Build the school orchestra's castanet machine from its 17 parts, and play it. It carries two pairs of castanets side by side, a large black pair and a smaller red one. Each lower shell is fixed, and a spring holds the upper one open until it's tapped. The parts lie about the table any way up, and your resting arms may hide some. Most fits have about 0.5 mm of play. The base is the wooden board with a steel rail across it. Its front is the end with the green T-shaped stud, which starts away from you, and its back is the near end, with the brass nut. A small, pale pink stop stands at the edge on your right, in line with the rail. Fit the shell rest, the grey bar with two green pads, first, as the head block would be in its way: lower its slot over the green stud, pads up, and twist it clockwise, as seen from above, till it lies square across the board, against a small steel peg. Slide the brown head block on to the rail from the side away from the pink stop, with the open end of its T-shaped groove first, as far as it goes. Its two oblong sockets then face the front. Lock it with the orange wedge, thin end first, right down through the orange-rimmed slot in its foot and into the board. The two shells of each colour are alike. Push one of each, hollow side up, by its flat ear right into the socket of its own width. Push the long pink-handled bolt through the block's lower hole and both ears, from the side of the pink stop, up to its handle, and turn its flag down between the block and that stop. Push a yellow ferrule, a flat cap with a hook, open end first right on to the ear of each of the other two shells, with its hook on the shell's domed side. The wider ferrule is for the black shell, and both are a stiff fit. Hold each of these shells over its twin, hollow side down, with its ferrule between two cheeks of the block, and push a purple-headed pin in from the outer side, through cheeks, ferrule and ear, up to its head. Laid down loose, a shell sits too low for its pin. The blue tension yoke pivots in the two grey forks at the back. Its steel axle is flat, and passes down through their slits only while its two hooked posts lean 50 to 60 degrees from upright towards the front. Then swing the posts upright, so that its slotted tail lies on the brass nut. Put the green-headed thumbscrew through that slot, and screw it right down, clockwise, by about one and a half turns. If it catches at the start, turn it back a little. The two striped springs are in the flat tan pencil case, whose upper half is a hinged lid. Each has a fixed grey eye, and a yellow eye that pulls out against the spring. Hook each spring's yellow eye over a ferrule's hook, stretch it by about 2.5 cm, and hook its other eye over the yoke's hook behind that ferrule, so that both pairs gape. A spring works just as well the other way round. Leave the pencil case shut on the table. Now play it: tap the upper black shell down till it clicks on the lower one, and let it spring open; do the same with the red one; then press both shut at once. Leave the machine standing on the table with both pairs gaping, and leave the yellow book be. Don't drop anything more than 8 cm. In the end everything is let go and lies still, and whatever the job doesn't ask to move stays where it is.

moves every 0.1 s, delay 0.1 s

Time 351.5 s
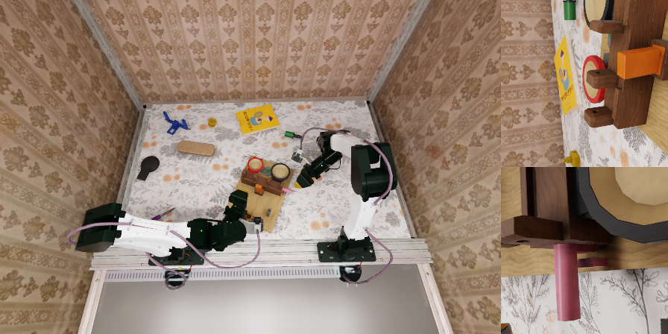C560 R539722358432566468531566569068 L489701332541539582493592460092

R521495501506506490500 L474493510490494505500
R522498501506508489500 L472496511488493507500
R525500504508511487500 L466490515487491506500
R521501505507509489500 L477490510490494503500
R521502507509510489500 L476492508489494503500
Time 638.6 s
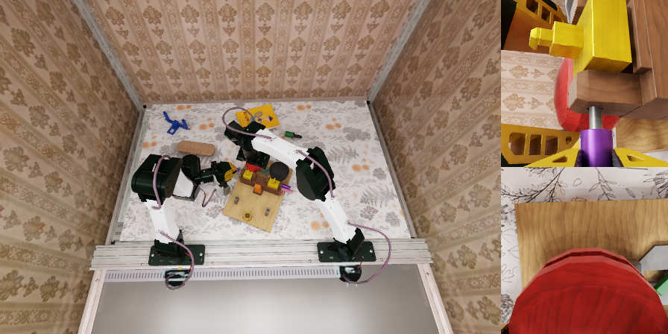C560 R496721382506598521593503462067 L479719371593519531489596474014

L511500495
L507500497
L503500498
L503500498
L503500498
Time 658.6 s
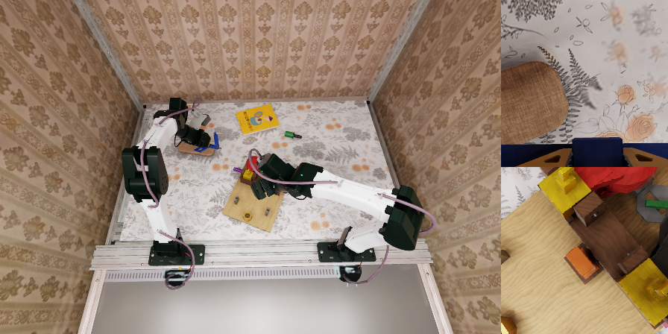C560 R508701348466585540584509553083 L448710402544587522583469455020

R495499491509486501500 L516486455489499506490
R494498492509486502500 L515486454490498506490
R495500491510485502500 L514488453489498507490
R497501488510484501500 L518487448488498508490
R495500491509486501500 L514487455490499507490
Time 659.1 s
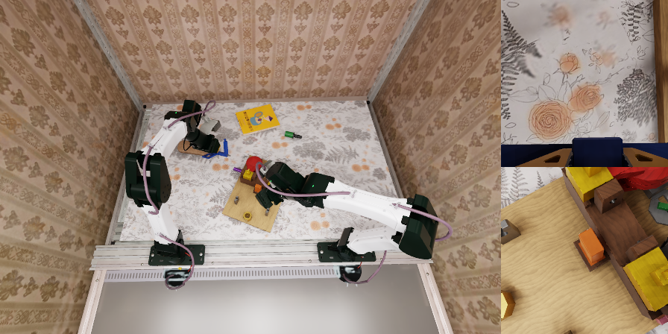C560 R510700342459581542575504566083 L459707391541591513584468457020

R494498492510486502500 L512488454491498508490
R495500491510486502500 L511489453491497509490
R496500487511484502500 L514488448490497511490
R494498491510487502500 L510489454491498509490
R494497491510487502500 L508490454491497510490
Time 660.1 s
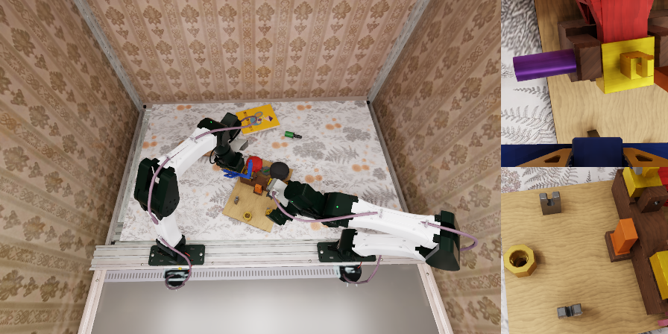C560 R514698331443571541551491585083 L481706366527596493587473458020

R497497489514487502500 L510481458497497512490
R497496494512490502500 L506482465498498510490
R496496495512491502500 L505484465498497510490
R497497494513491501500 L504489465497497512490
R498498491513490501500 L505491463497497514490
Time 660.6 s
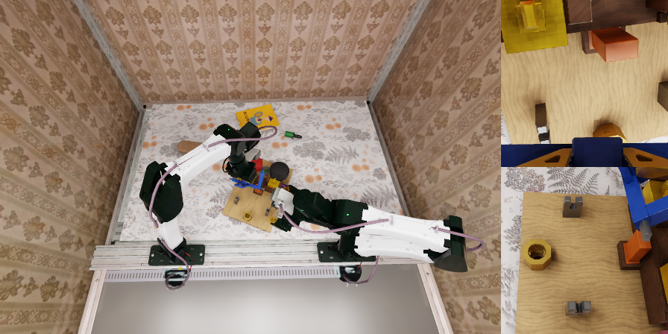C560 R515697325435565540539483591083 L490704354519598490588479458020

R498497494512492502500 L506497464497498514490
R497497497511494502500 L502506468497497515490
R496498501509496501500 L492514479498496515490
R494499503507498501500 L487516488500496513490
R494499505505500501500 L484517494501496511490
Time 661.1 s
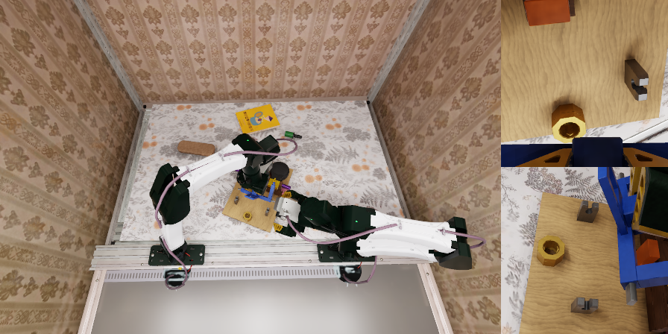C560 R516697321430561539530475592083 L499705343511599488589485458020

R493499505505500501500 L483521496501497511490
R493499505504500501500 L484523495501498510490
R493499505504500501500 L485522495501499510490
R493499505504500501500 L485519495501499509490
R493499505504500501500 L486515496501499508490
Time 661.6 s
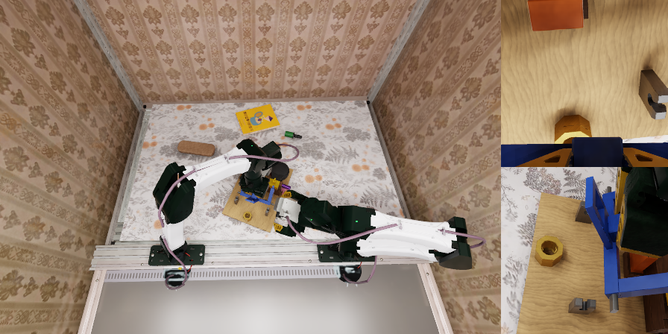C560 R516697321430560539529474592083 L498712343506599489591490460020

R493499505504500501500 L485514496501499508490
R493499505504500501500 L485513495501500508490
R493499505504500501500 L484513494501500508490
R493499505503500501500 L484512494500500509490
R493499505503501501500 L484511494500500509490
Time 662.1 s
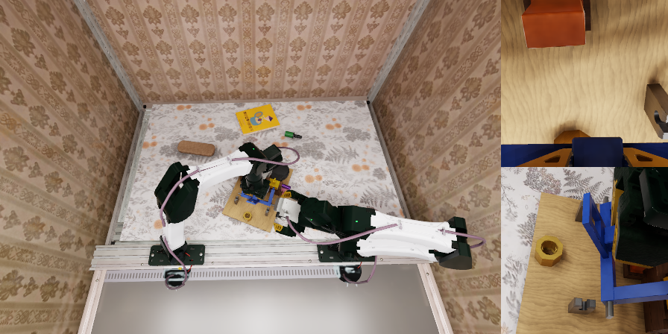C560 R516696321430560539529474592083 L499716344506599490592491461020

R494499504503501502500 L484509494500500508490
R495499504503501502500 L483506494500500508490
R495500503 L483504494500500508490
R495501503 L483504494500500508490
R495501503 L483504494500500508490
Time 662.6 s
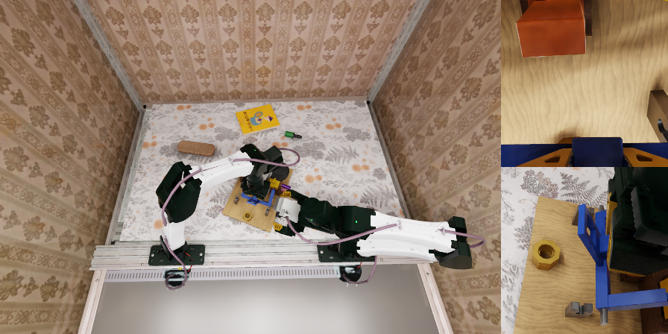C560 R516696322430559540530473592083 L499717344505599490592491461020

R495501503 L483503494500500508490
R495501503 L483504493500500508490
R495501503 L483504493500500508490
R495501503 L483503493500500508490
R496501503 L482504494500500508490
R497499502 L482503494500500508490
L482504494500500508490
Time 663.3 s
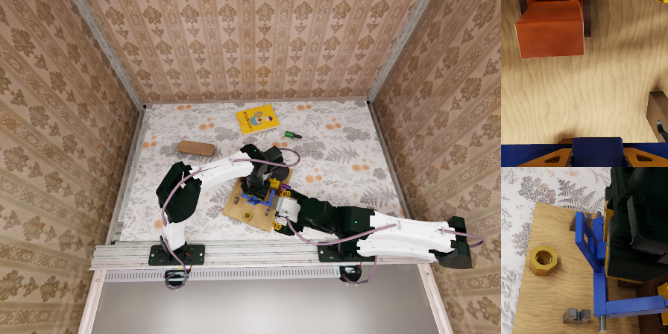C560 R515696322429557541531472591083 L499717344505599490592492461020

L482504493500500508490
L482504493500500508490
L482503493499500508490
L482503493499500508490
L482503493499500508490
L482503493499500508490
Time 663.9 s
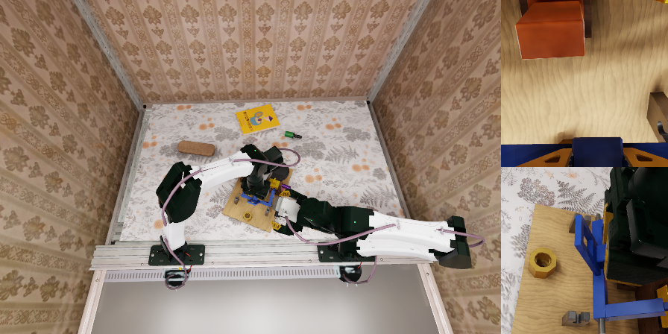C560 R515695322429557542531472591083 L499718344505599491592492461020

L482503493499500508490
L482503493499500508490
L483502494499500507490
L486500494499500506490
L490498495500500504490
L493498497
L494497497
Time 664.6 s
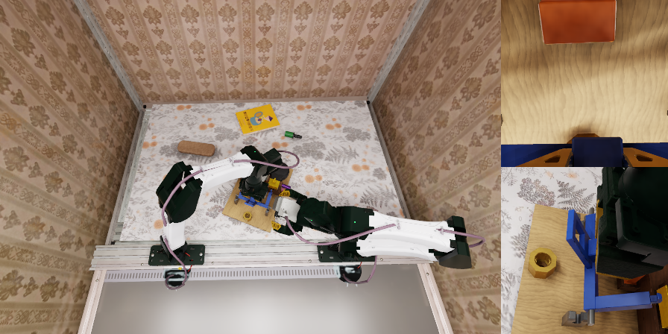C560 R515695322429557542531472591083 L496719343500600490592496461020

L495497497
L495496497
L495497497
L495497497
L495497497
L495497497
L495497497
L495496497
L497496497
L498496498
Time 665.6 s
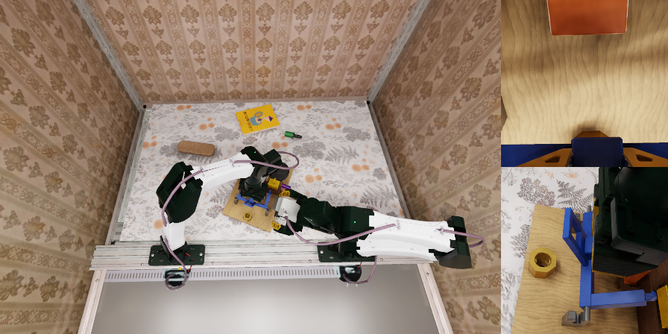C560 R515695322429557542531472591083 L495719342498599490592498461020

L499496499
L499496500
L499496500
L499496500
L499496500
L499496500
L499496500
L499496500
L500496500
L500495500
L500496501
L501496501
L501497501
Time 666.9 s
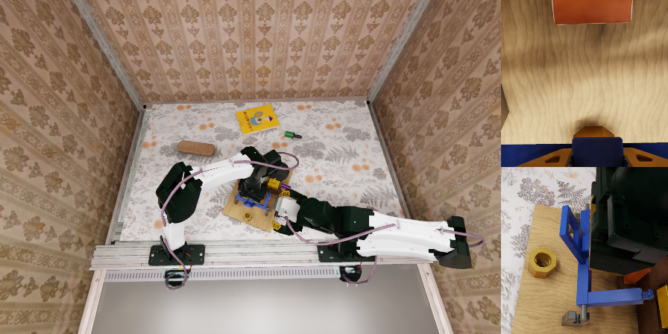C560 R515695322429557542531472591083 L494719342497599490592498461020

L501497501
L501497501
L501497501
L501497501
L501497501
L501498501
L501499501
L501502500501500500490
L501505500502499501490
L501506500
L502505501
L504505503
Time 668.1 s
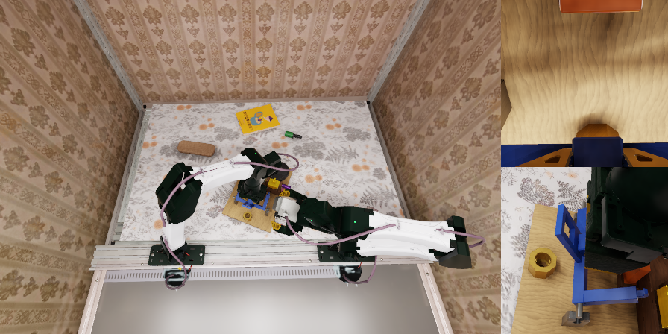C560 R515696322429557542531472591083 L493720341495599490592500461020

L505505504
L506505504
L506504504
L507504504502500497490
L507503504
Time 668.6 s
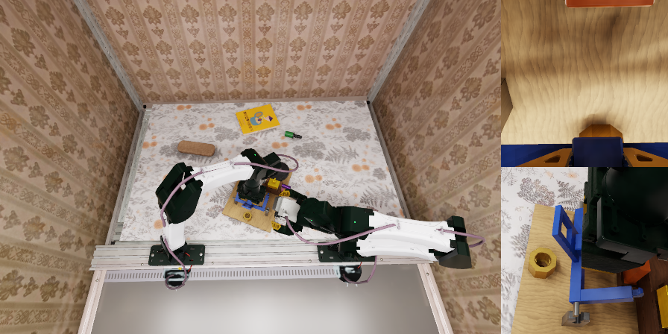C560 R515696322429557542531472591083 L493720341495599490592501462020

L506503504
L507502504
L506502504
L507502504
L506502504
L507502504
L507502504
L507501504
L506501504
L506501504
L507501504
L507501504
L507501504
L507501504
L507501504
L506501504
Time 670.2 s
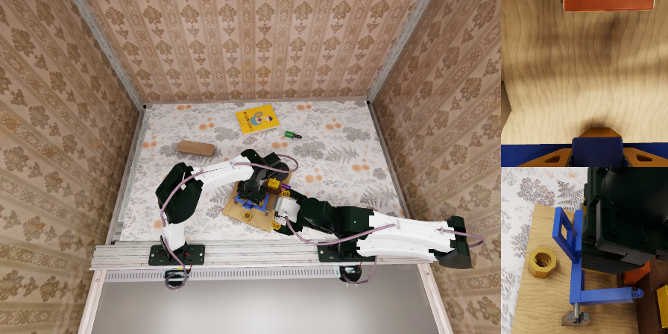C560 R515696322429557542531472591083 L493721341495599490592501462020

L504501503
L504501502
L504501502
L504501502
L504501502
L504501502
L504501502
L504501502
L503501502
L502501501
L502501501
L502501501
L502501501
L502501501
L502501501
L502501501
hold
L497501497
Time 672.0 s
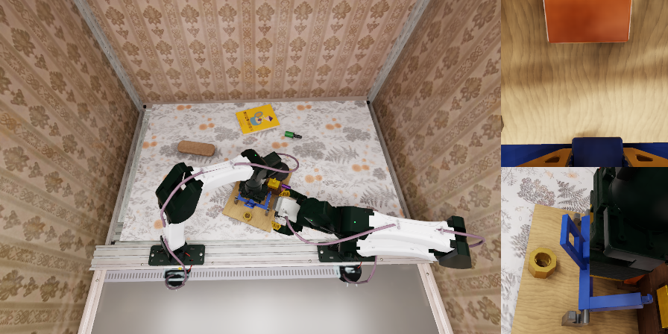C560 R515696322429557542531472591083 L495721343499600493592499462020

L497500497
L497501497
L497501497
L497500497
L497501497
L497500497
L497501497
L497501497
L497501497
L497501497
L497501497
L497501497
L497500497
L497500497
L497500497
L497500497
L497501497
L497501497
L497501498
L497500498
L497501498
L496501498
L496501498499500501490
L496501497
L497501498
L498500499
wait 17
L499500501
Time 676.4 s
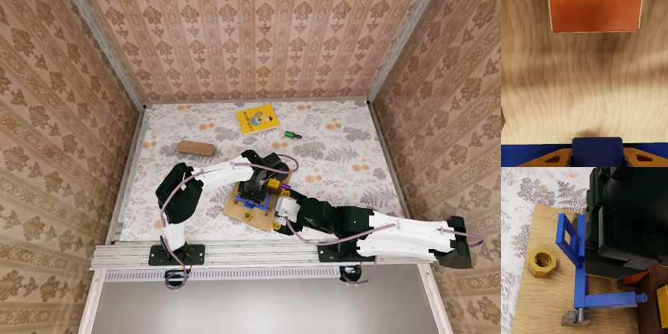C560 R515696322429557542531472591083 L494722342497600492592500462020

L499500501499499500490
L500501501
L500501501
L501502501
L501503501
L501504501
L501504501
L501505501
L501505501
L501505501
L501505501
L501505501
L501505501
L501504501
L500504501
L501503501
L501503501
L501503501
L501503501
L501503501
L501503501
L501503501
L501503501
L501503501
L501504502
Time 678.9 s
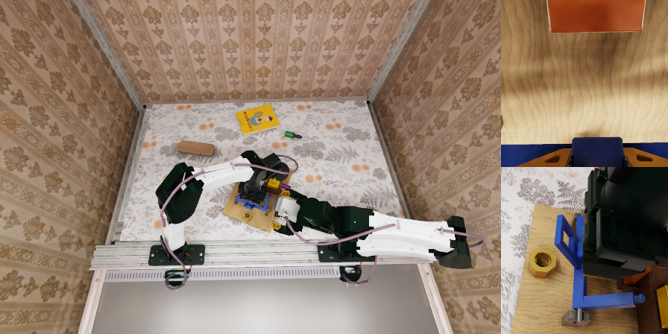C560 R515696322429557542531472591083 L494722342497600492592499462020

L501504502
L501502501
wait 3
L501501501
L501502501
L501504500
L500505500
L500506500
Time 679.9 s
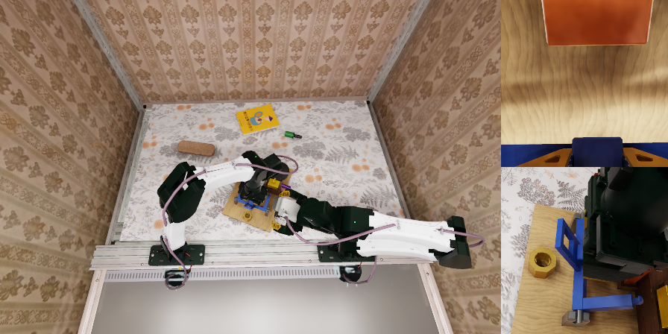C560 R515696322429557542531472591083 L494724342497600491592499462020

L500506500
L500505500
L500505500
L500503500
L500502500
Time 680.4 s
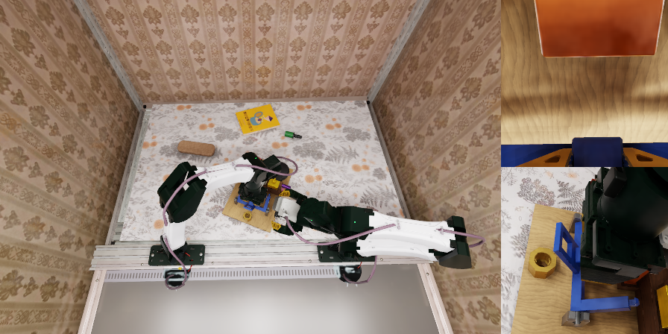C560 R515696322429557542531472591083 L494726342497600491592499462020

L500502500
L500502500
L500502500
L500502500
L500502500
L500502500
L500502500
L500502500
L500502500
L500502500
L500502500
L500501499503500499490
L500501499505501498490
L500501497510500496490
L500500499513500495490
L501500499516500494490
L500500500516499494490
L500500500517500493490
